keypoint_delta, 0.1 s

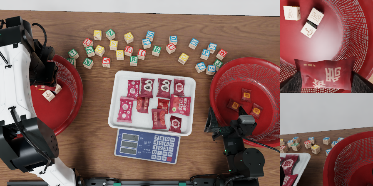R 305 727 215, -6 7 100, 99 8 6, 100. L -278 721 301, 0 100 -1, 100 0 -7, 56. Camera 913, 4 94 35, 100 -4 0

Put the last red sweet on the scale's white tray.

R500500500496499500504500500 L508500497495499498504499501
